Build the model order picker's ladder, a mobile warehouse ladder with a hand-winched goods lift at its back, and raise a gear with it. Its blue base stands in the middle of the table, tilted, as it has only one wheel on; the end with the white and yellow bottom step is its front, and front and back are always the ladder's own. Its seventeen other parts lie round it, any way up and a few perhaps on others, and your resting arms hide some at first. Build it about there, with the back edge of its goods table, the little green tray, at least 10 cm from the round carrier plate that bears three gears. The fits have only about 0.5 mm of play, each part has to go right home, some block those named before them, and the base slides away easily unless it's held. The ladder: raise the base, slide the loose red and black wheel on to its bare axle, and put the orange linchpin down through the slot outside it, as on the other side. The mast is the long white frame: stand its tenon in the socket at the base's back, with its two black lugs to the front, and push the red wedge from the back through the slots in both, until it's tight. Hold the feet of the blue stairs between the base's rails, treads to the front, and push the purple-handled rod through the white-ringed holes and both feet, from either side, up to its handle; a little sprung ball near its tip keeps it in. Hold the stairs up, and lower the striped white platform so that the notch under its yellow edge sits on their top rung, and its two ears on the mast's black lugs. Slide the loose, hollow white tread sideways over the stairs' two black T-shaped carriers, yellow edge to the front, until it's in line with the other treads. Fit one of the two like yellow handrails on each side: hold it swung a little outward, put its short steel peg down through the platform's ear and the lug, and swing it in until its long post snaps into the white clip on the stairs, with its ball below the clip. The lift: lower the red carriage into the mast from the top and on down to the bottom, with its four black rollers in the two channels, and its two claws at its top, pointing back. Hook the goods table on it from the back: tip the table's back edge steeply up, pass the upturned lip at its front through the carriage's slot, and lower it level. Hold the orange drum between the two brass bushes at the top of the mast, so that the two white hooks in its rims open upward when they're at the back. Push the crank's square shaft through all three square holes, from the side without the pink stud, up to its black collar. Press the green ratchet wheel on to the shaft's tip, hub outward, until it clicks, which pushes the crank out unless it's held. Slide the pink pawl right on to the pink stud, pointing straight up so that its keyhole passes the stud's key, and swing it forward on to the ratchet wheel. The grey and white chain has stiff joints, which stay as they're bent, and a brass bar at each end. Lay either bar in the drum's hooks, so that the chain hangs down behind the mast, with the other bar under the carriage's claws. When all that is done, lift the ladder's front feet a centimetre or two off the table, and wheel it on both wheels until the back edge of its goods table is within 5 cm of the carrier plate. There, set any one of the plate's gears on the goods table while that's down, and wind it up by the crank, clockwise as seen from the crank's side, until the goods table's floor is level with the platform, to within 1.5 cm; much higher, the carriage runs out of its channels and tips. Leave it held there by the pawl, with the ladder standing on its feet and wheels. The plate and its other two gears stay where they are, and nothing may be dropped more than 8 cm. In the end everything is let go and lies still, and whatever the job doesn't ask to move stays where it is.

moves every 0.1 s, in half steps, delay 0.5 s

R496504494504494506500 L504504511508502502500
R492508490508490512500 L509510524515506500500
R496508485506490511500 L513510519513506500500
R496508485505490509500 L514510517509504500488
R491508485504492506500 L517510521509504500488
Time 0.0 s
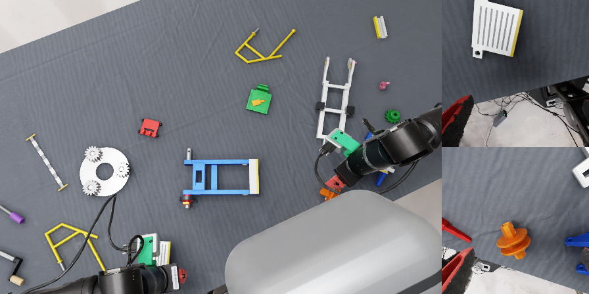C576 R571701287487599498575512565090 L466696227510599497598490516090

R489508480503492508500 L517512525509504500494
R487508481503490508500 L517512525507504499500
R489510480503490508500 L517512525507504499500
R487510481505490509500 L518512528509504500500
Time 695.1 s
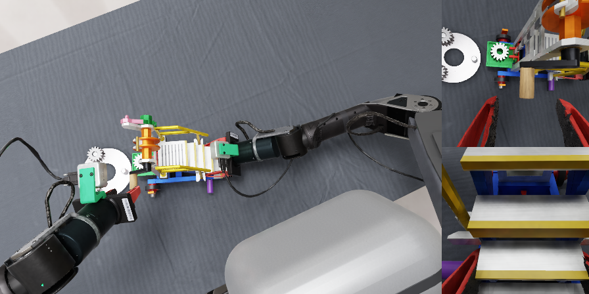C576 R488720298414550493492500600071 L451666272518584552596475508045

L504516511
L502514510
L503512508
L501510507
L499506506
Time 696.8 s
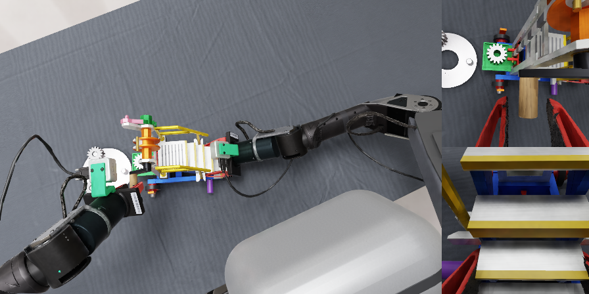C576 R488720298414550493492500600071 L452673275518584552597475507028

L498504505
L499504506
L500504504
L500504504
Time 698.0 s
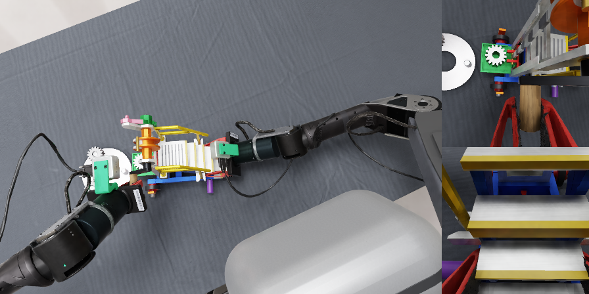C576 R488720298414550493492500600071 L453675277518584552596475508015

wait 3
L497498501
L491488500
L485480500
L479470502
L484474501
L486470502
L488464501
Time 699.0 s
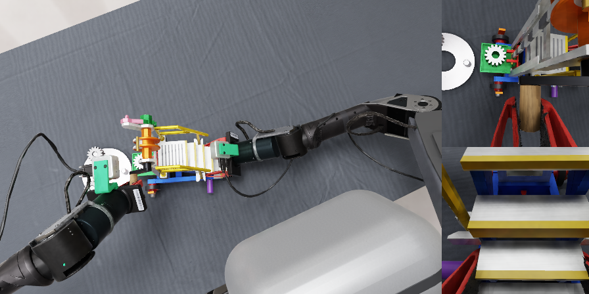C576 R488720298414550493492500600071 L453674277518584551596474508014

L488458501
L490468502
L497470503
L501468503
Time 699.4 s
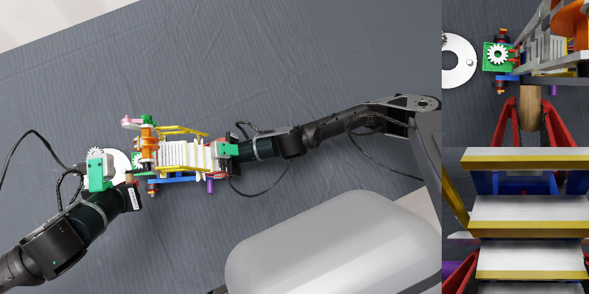C576 R488720298414550493492500600071 L451671277519584550596474508014

L505462502
L505470502
L509472504
L514470504
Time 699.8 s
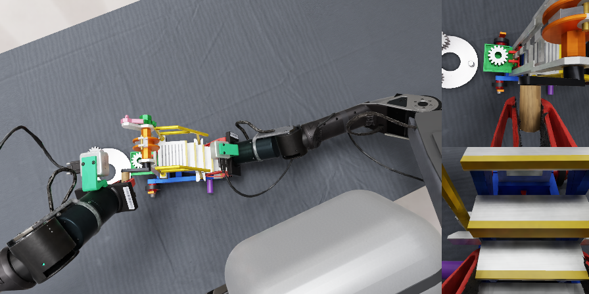C576 R488720298414550493492500600071 L451667277519584550596473508014

L518466504
L514474504
L516478503
L521478503
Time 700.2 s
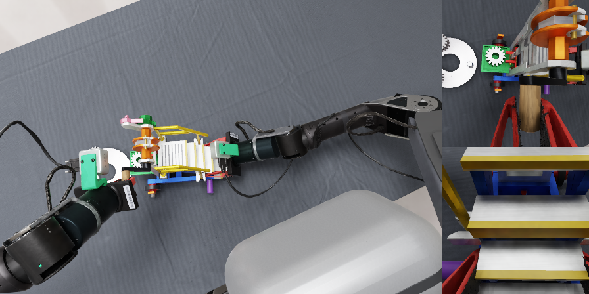C576 R488720298414550493492500600071 L452663277519584550596474508014

L522476504
L520480505
L522484506
L522486504
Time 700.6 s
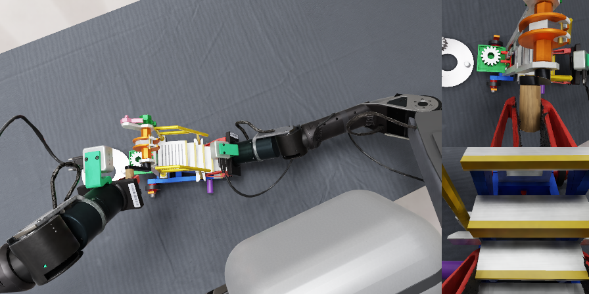C576 R488720298414550493492500600071 L455660277518585550596474509014

L522488504504504500490
L522492504504504500490
L522492504504504500490
L522494504504504500490
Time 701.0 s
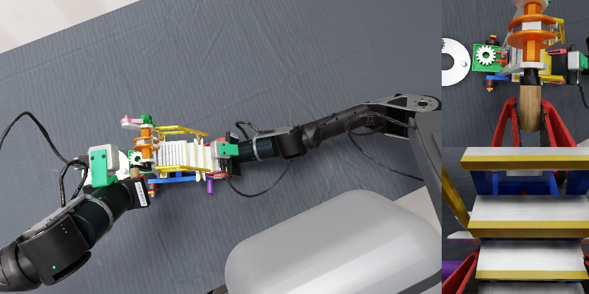C576 R488720298414550493492500600071 L458658277517585550596475510014

L521494503
L519496502
L518498504
L518498504
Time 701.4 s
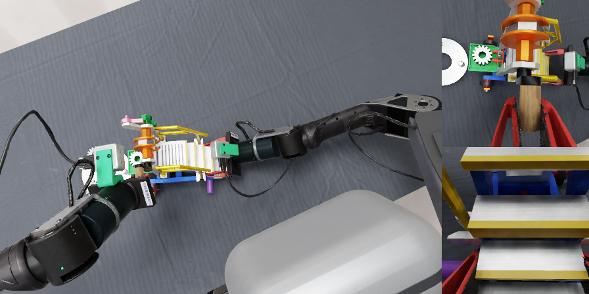C576 R488720298414550493492500600071 L461658277517585550596475510014

L516500503
L516500503
L516500503
L514500502
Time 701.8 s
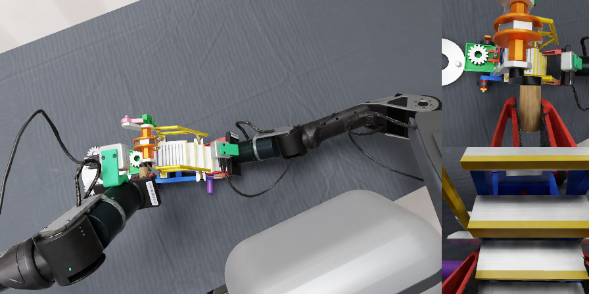C576 R488720298414550493492500600071 L462658278517585551596475510014

L514500502
L514500504
L514502502
L514502502
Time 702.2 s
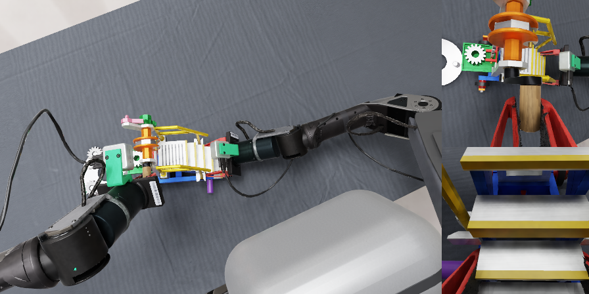C576 R488720298414550493492500600071 L464658278517584551596475510014

L513502501
L513502501
L513502501
L513504501
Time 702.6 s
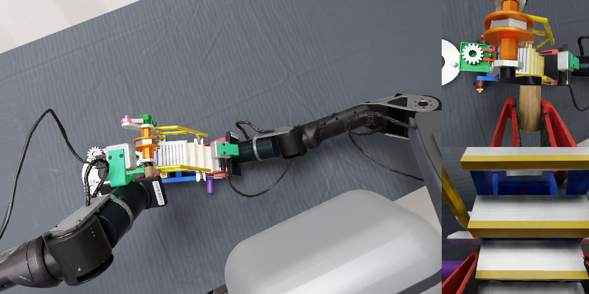C576 R488720298414550493492500600071 L465658278517584551596475510015

L513504501
L510502502
L508502502
L508500502
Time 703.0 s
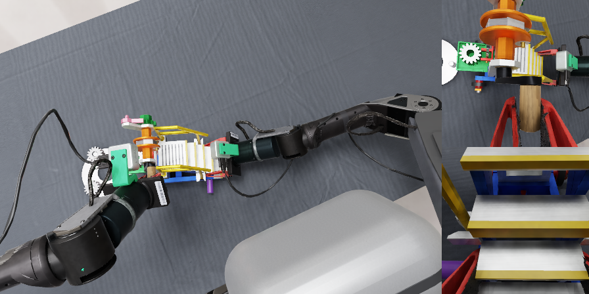C576 R488720298414550493492500600071 L466659278517584551596475510015

L508500502
L508500502
L506500501
L504500502
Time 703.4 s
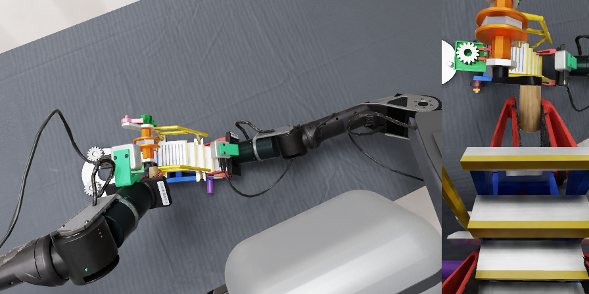C576 R488720298414550493492500600071 L466659278517584551596475510015

hold
hold
hold
hold
hold
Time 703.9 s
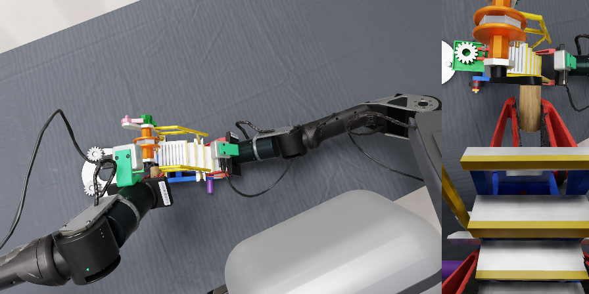C576 R488720298414550493492500600071 L467659278517584551596474509015

hold
L508506502
L518516504
L522522504
L514516502
L510518502
L508524502
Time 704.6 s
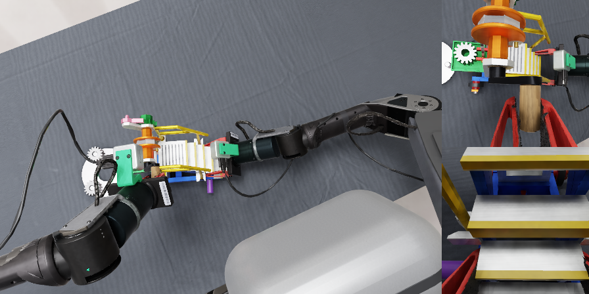C576 R488720298414550493492500600071 L468660278518584552596474509015

L508528502
L506526501
L502524501
L497522501
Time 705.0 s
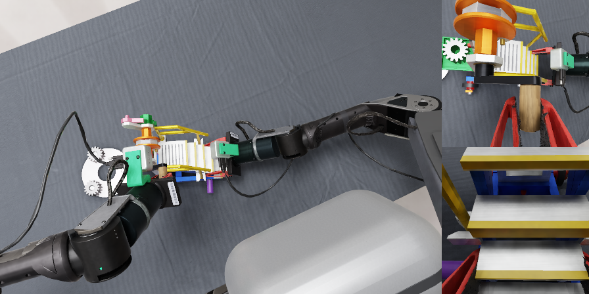C576 R488720298414550493492500600071 L471663279518584552596474509014

L493522501
L493520501
L491518500
L491516500
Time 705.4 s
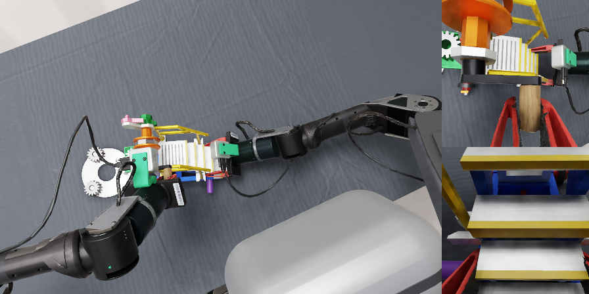C576 R488720298414550493492500600071 L472667279518584552596474508014

L491514500
L493510501
L490510502
L490510502
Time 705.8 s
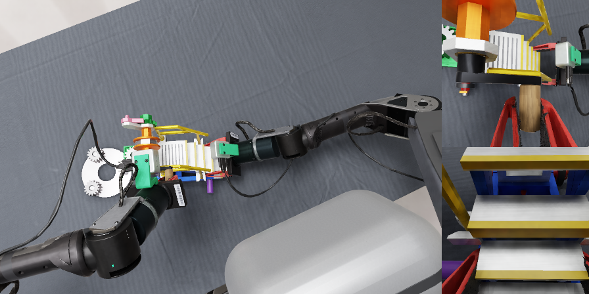C576 R488720298414550493492500600071 L472671279519583552596474508014

L488512501
L488510501
L488510501
L488510501
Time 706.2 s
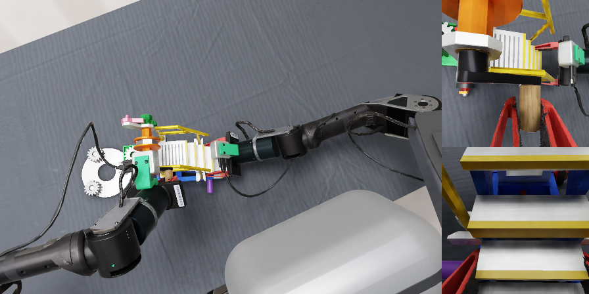C576 R488720298414550493492500600071 L472672279519583552596474507014

L488510501
L488510501
L495500502
L501492503
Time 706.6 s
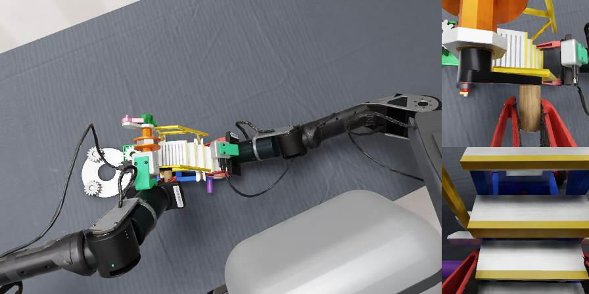C576 R488720298414550493492500600071 L471673278519583552596474507014

L501494503
hold
hold
hold
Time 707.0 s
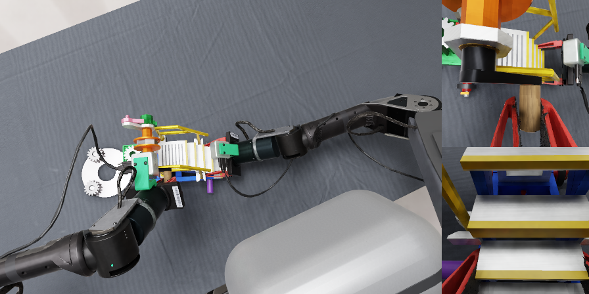C576 R488720298414550493492500600071 L471674278519583552596474507014

R500500500500500500519 L497498501500500500520
R500500500500500500519 L497498501500500500520
R500500500500500500516 L496500498498498499515
R507502508 L493504492
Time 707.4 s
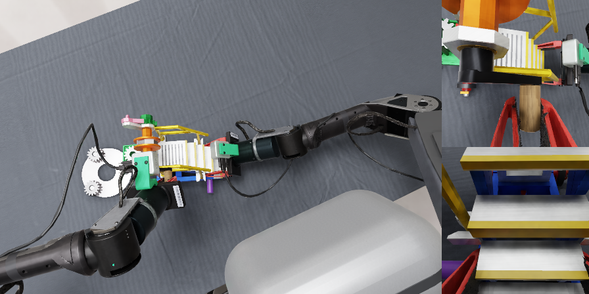C576 R488720298414550493492500600071 L471674279518584552596474508014

R517498510 L490494489
R524492511 L489486486
R526488510 L491478487
R525486507 L491478485
